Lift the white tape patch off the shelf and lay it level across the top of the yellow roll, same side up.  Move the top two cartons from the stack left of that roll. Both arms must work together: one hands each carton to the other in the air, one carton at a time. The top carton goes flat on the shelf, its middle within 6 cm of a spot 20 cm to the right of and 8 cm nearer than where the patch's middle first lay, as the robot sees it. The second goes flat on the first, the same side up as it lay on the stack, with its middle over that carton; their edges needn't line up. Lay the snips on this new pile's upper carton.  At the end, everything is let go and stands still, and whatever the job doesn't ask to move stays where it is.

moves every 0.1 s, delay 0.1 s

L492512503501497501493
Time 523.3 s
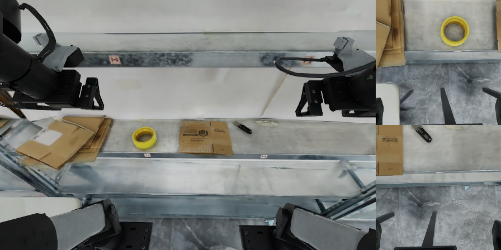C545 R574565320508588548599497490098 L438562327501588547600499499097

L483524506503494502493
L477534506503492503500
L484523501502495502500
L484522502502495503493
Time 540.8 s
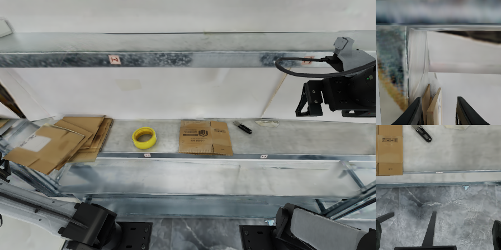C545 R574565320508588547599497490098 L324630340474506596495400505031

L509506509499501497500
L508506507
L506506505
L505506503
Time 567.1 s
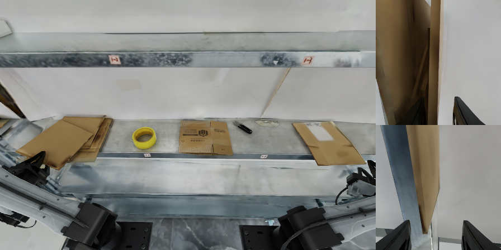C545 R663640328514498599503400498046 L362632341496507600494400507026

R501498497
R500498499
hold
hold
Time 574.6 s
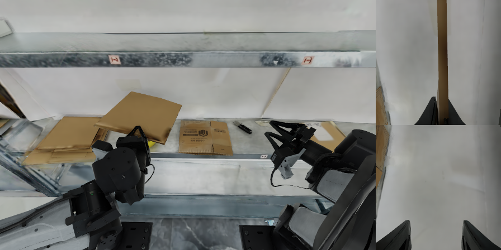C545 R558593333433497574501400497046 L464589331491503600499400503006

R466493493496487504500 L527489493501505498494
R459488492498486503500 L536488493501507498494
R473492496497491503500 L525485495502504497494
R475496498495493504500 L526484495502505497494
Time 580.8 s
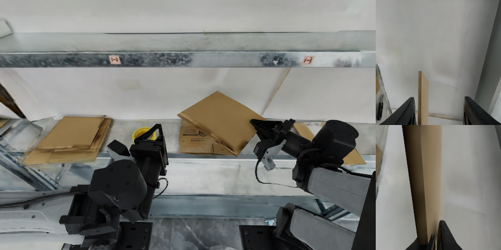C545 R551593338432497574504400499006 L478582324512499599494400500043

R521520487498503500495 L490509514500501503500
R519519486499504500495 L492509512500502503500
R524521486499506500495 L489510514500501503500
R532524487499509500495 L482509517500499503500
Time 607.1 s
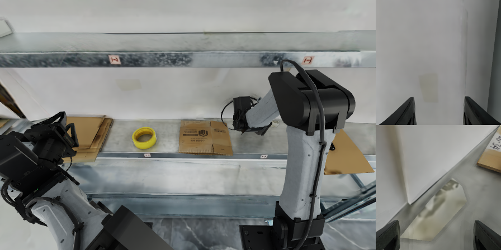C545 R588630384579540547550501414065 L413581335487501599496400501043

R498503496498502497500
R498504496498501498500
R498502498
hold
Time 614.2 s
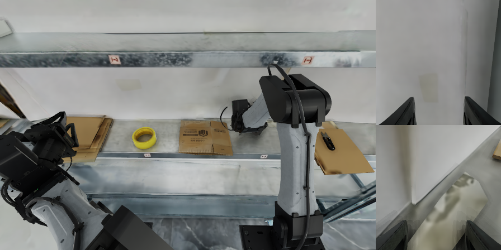C545 R590638390580540545550498413051 L413581335487501599496400501043

R501468497
R501465496503500498500
R502462495503501497500
R503465495504502496500
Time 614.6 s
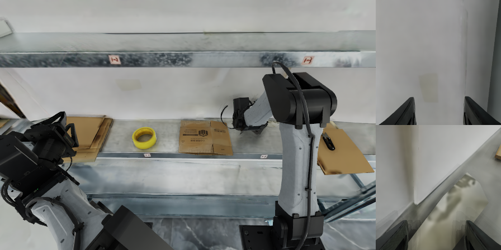C545 R589636390578543546552497415050 L413581335487501599496400501043

R504471495504503496500
R503474496505503497508
R503474496505504497500
R504474496505504497500
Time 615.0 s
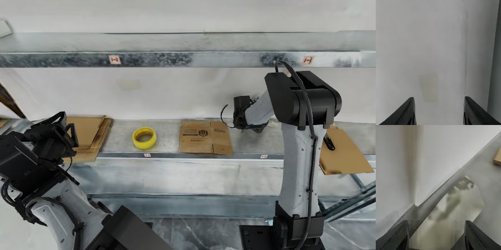C545 R589635390577543546553496415049 L413581335487501599496400501043

R504473496506504497500
R504474497506504497508
R503481499505503498500
R500490501503501499500
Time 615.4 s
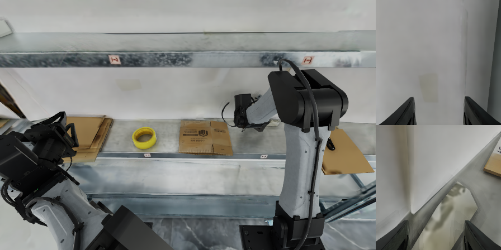C545 R590629388580539545550497413047 L413581335487501599496400501043

R499497502
R498499502
R498499502
R498500502
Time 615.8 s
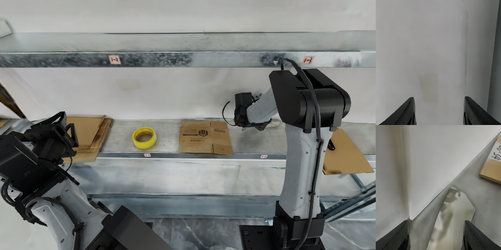C545 R591629388581538544549497413047 L413581335487501599496400501043

R499500502
hold
hold
hold
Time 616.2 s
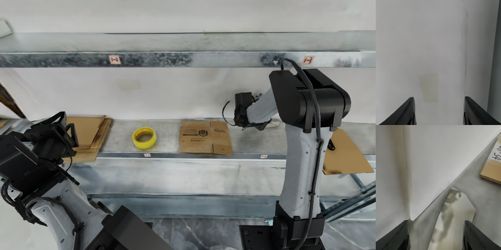C545 R591629388581538545549497413047 L413581335487501599496400501043

R499506498500499501514
R500511495500500501507
R500516492500500500510
R500519491499500500506
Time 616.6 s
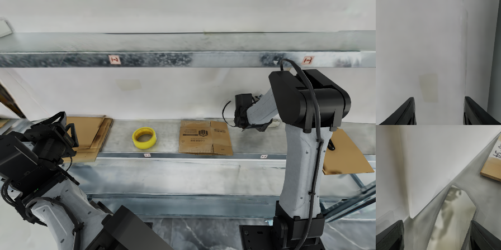C545 R591629388580538546550500413059 L413581335487501599496400501043

R501519492497500500505
R501521493496500500500
R500522496497500500500
R500525495496500500500
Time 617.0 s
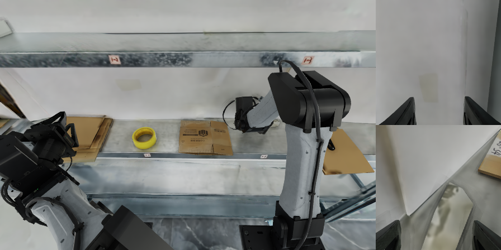C545 R591630387580537547550502413063 L413581335487501599496400501043

R501526495495500500500
R501527495494500500500
R500526496495500500500
R500527496495500500500
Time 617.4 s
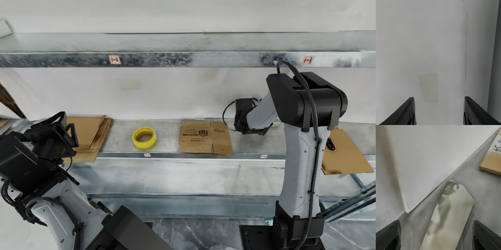C545 R591633386580537547550502413063 L413581335487501599496400501043

R500527496495500500500
R500524496495500500500
R500521496495500500500
R500519496496500500500
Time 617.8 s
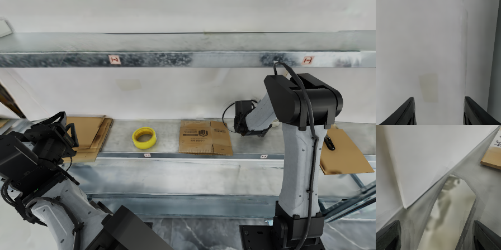C545 R590634386580537547550502413063 L413581335487501599496400501043

R501519496496500500500
R501519496495500500500
R500520495495500499500
R500516496496500499500
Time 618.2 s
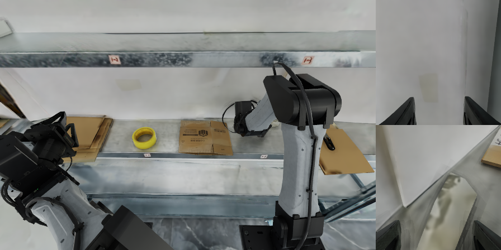C545 R591638386580538546550500413063 L413581335487501599496400501043

R500509498
R501503499
R501503499
R500503499
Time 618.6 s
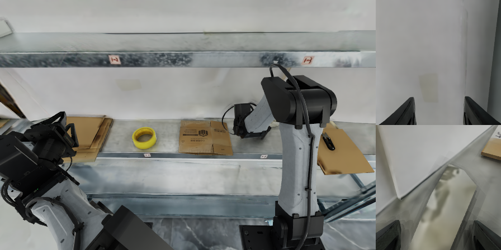C545 R591638386580538546550500413063 L413581335487501599496400501043

R500503499
R500503499
R500503499
R500503499
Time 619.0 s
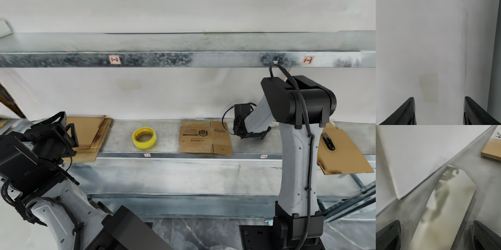C545 R591638385581538546550500413063 L413581335487501599496400501043

R500503499
R500502499
R500502500
R500502500
R500502500
R502502495
R505502490
R507502486
R510502483
R509502486
R510502486497500502500
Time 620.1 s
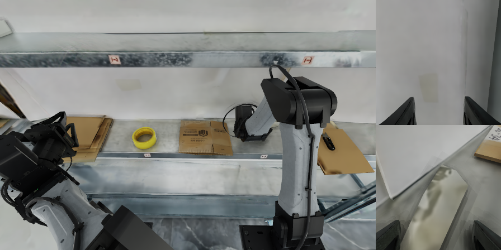C545 R592638383581536546549500413063 L413581335487501599496400501043

R509502486498499502500
R509501486
R507502488497499502500
R506502490497499502500
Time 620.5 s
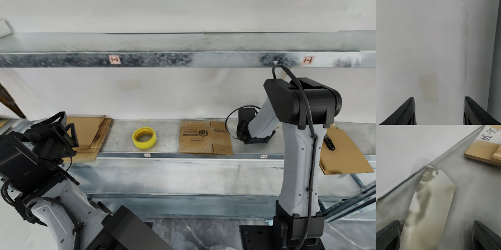C545 R594638380582536545548500413064 L413581335487501599496400501043

R506500490498499502500
R507501487498498502500
R508501488
R506502490498498502500
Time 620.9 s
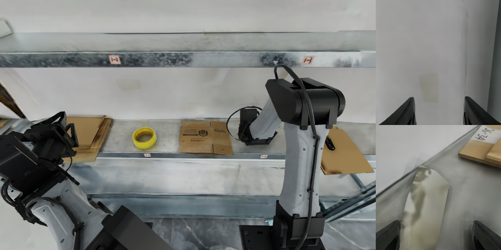C545 R595638378582536545548500412064 L413581335487501599496400501043

R503502493498498502500
R502501494498498502500
R502501494498499502500
R502501494498499502500
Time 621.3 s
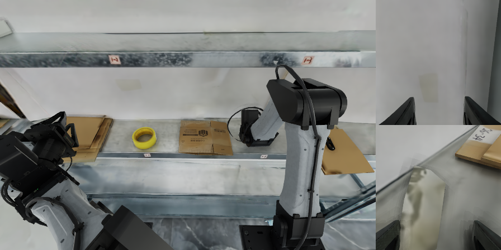C545 R596638377582536545548500413064 L413581335487501599496400501043

R502500495
R502500495
R502500495
R503500494
R504500493
R504500492
R505500492
R506500495498499502500
R507500499498499503500
R509500504498499503500
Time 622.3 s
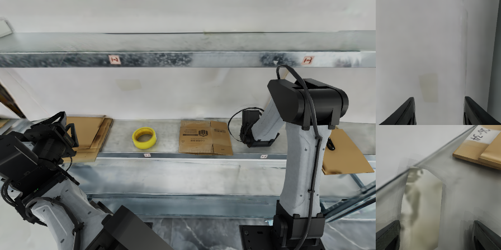C545 R597638377582536545548500412064 L413581335487501599496400501043

R510500509497499504500
R507500509498499504500
R505500510499498504500
R504500511499498504500
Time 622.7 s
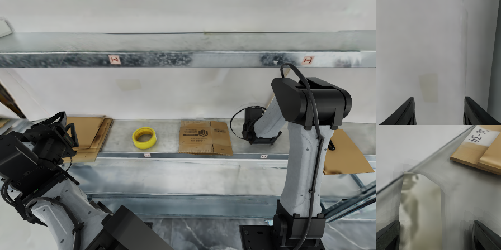C545 R599638378582538542547498412064 L413581335487501599496400501043

R504500513499498504500
R504500513500499504500
R503500513500499504500
R503500513501499505500
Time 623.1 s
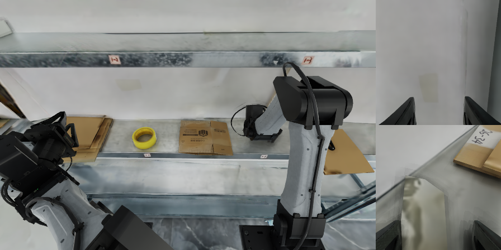C545 R601638381582540541546496411064 L413581335487501599496400501043

R503501512501499504500
R502501509502498504495
R501501507502498504495
R500501504501498503500
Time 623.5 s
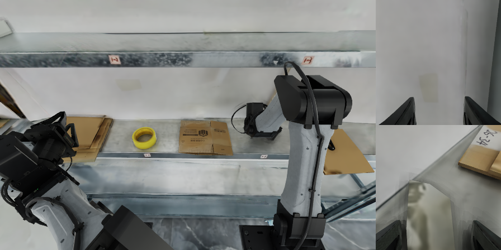C545 R601638383581541541546497412059 L413581335487501599496400501043

R501501503500499503500
R501502503500499503500
R501500504501499503500
R501500504501499503495
R501500504501499503495
R501501503501499503494
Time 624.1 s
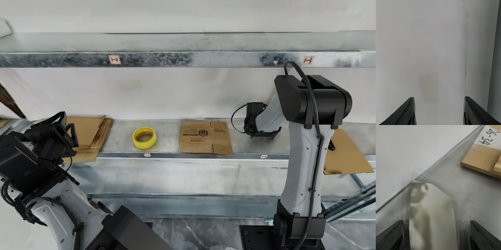C545 R601638383581542542547497412055 L413581335487501599496400501043

R501500502501499502494
R502500501501500502494
R502500500501500501494
R502500499501500501494
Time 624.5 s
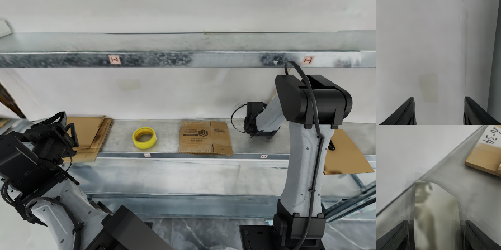C545 R601638384580543543548499412047 L413581335487501599496400501043

R503500498500500501494
R503501497499501500494
R502501498500501500494
R502500498500501500494
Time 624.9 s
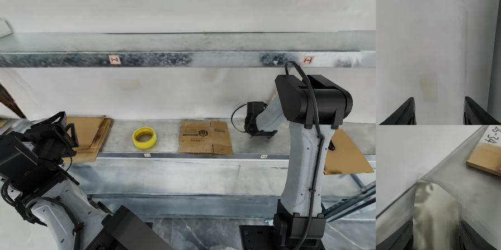C545 R601638384579543543548499412039 L413581335487501599496400501043

R502500498500501500494
R502500498500501500495
R502500498500501500495
R502500498500501500507
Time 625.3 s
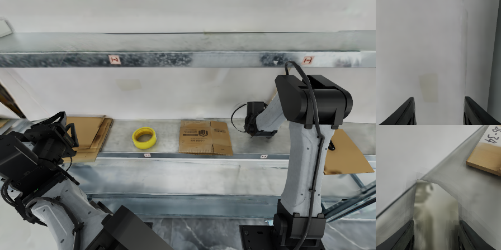C545 R601638384579543543548499412039 L413581335487501599496400501043

R502500498
R502500498
R502500498
R502500498
R502500498
R502500498
R502500498
R503495498
R504490498
R505485497
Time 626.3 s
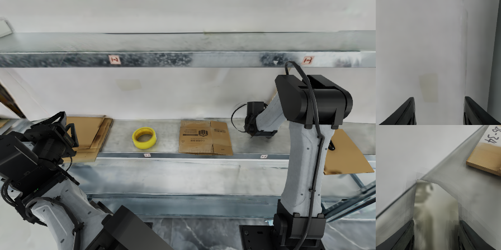C545 R601638384579543543548499412039 L413581335487501599496400501043

R505481498
R504481500
R501482502503500500500
R500482503504500499500
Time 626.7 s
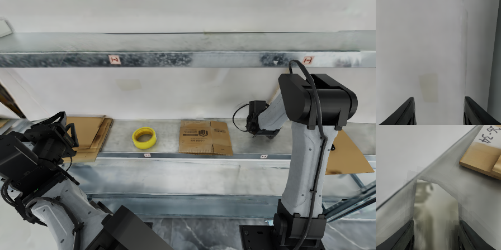C545 R603638382579545541547496412039 L413581335487501599496400501043

R500482503504500499500
R500482503504500499500
R500483503504500499500
R500484504504500499500
